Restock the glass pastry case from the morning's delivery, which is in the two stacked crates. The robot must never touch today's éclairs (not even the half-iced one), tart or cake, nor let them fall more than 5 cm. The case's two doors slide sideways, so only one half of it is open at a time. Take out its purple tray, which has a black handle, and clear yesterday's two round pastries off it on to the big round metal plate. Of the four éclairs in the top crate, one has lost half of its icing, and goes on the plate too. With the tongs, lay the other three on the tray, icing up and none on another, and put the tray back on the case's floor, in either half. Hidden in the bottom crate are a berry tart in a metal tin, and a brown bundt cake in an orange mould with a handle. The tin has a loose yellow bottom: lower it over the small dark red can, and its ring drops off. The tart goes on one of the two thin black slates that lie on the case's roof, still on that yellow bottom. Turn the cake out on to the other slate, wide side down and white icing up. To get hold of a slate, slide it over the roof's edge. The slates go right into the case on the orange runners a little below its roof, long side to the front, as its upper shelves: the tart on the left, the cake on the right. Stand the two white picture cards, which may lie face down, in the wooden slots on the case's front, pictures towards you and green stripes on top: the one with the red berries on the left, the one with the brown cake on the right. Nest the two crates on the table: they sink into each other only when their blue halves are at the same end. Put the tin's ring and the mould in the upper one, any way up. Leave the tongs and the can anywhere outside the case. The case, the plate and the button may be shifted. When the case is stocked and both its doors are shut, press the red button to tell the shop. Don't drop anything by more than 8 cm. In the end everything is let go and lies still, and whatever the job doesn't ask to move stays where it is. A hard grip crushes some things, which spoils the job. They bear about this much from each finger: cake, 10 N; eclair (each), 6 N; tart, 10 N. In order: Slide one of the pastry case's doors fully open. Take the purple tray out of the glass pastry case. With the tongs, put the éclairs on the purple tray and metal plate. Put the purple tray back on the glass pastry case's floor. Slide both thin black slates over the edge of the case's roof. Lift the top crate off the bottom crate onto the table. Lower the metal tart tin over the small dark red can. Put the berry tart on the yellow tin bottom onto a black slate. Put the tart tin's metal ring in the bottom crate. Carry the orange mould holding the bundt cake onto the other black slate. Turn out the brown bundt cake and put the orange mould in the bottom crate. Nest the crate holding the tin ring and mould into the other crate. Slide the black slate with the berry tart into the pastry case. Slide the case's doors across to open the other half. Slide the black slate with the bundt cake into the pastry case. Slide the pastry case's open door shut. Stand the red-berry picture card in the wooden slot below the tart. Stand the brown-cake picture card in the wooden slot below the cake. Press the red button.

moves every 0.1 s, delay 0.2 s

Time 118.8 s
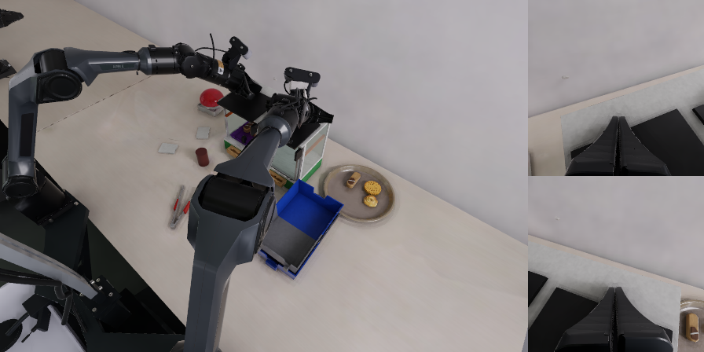C551 R522627402526562574594501466000 L494628427570560538546501411000

R496515494496500501500 L498510495
R497515495496500501500 L499510497
R497515495496500501500 L499511497
R497515495496499500500 L499511497
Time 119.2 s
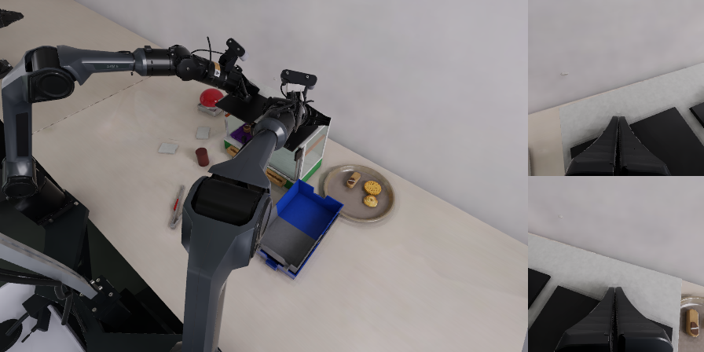C551 R521627401526561574594502465000 L493628426570560538547501411000

R498503497496499500500 L500499498
R500491499496499501500 L501488500
R502481500496500501500 L502478501
R503471503 L504468504
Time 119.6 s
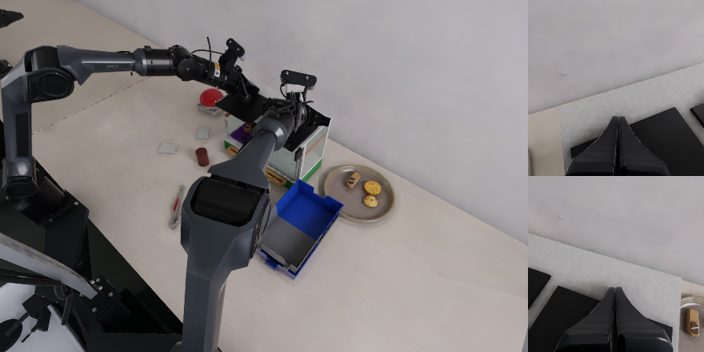C551 R521627400526563574594501466000 L493628425570561537546501411000

R504473504 L504472505
R503476505504500499500 L502482505
R503480505505500498500 L500492505
R503482505505500498500 L500495505
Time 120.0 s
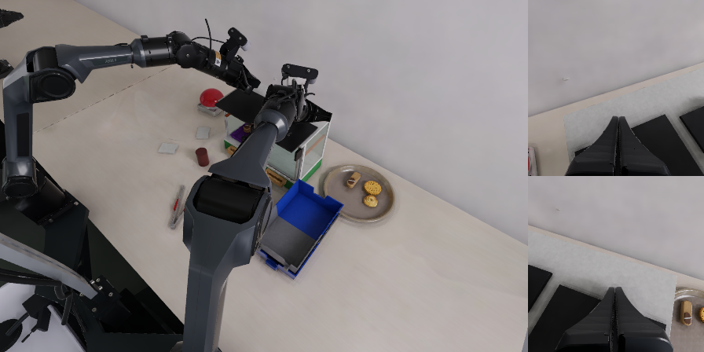C551 R521625400525568569594500465000 L494621425569563536545501411000

R503482505505500499500 L501494505
R503482505505500499500 L501494504
R502484505504500499500 L501494503
R502489503503500499500 L501496502
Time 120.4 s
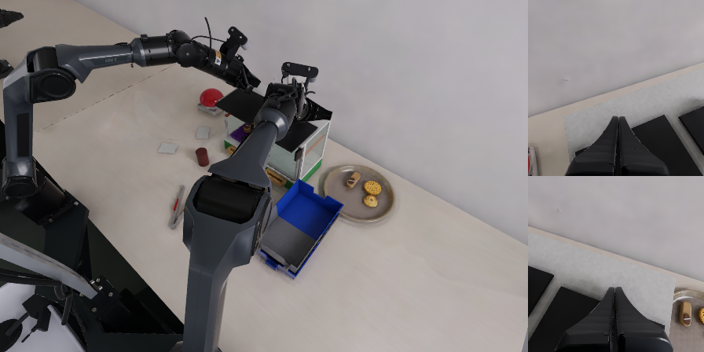C551 R521623400526567570594500465000 L494621425569563536545501411000

R501494501 L500497502
R501498500 L500499502
hold
hold
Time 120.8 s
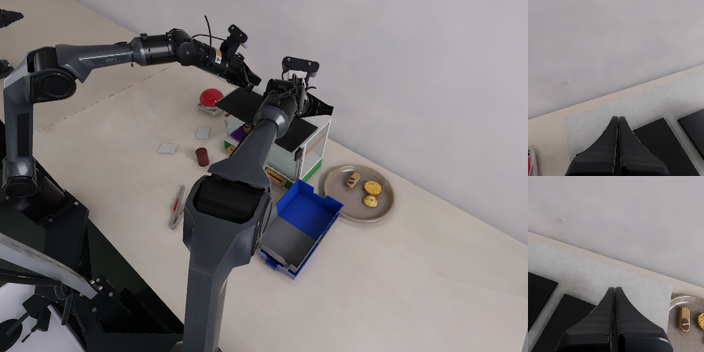C551 R522621401526565571594500466000 L494620425570562536546501411000

hold
hold
hold
hold
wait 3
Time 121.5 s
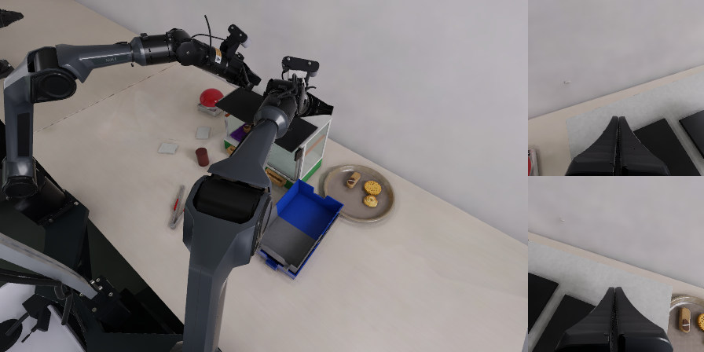C551 R522620401526565572594500466000 L494620426569562536546501411000

R496500485496501502530 L489489500500499499500
R493500470492503504530 L479478500501498498500
R490501459489504505521 L471469501501497497500
R489503454488505506500 L468464500502497496500
R490506452487506506500 L466465499502497496500
R491508452487506505500 L465467498502497496500
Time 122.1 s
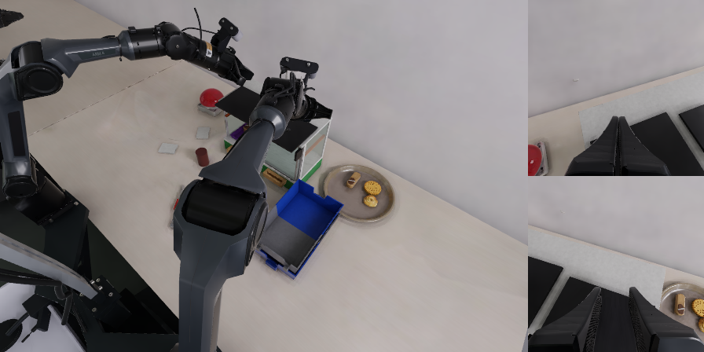C551 R519618391525570566593502463029 L487613426569561539548501412000

R492509452487506504500 L465469497503497496500
R491510452486506504500 L464470496503497496500
R491510452486506504500 L464472495503497496500
R489518456485507505500 L462474494503496496500
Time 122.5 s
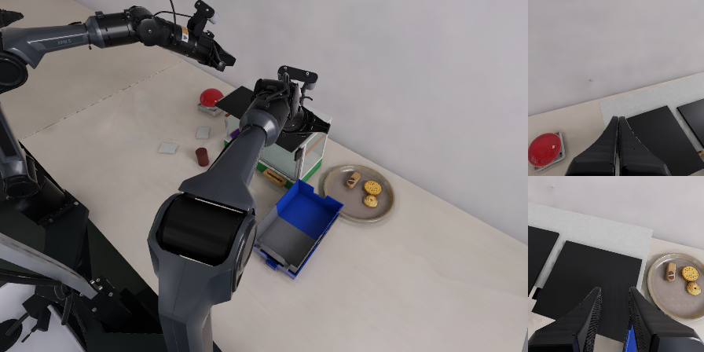C551 R516619377525579557591502458029 L475603426570558542551501414000

R487526459485508505500 L461476493503496496500
R486531463484508505500 L461477492503496496500
R486537468484508504500 L460479491502497496500
R487540473484508504500 L459481490502497496500
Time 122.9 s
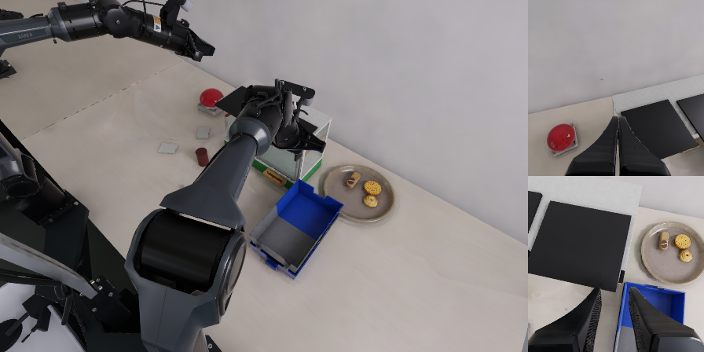C551 R511625363524588542587500451029 L461594423570554547555502417000

R488541477484508503500 L459483490503497496500
R489539478485507502500 L459486488503496496500
R490539478485507502500 L459488487503496496500
R491538478485506501500 L459489486503496496500
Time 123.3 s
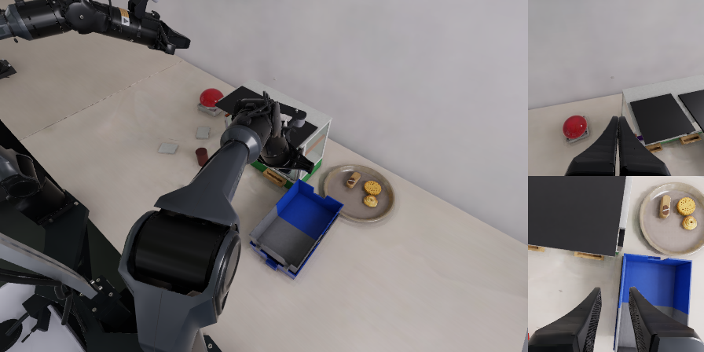C551 R507634358523592530584497446029 L449590420569551551558502419000

R493533480486506500500 L459492486503496496500
R494529481487505500500 L458495485503496495500
R494526481488505500500 L459497485503496495500
R496523482489505499500 L459500484503496496500
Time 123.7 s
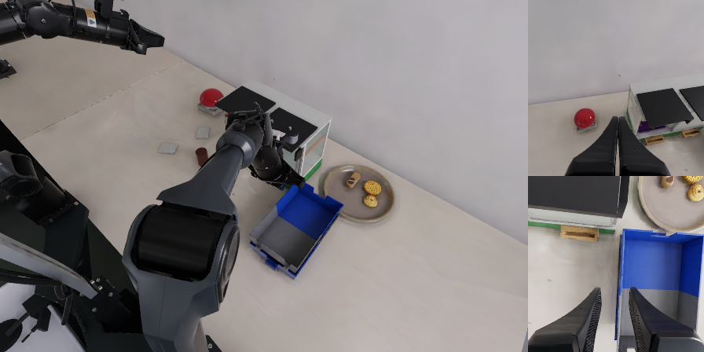C551 R504642353523595519581492442029 L435587416569547555562502421000

R496521483490504499500 L460502483503496496500
R497519484491504499500 L460505482503496496500
R499514487492503499500 L461508482503496496500
R500511489493502499500 L461511482504496496500
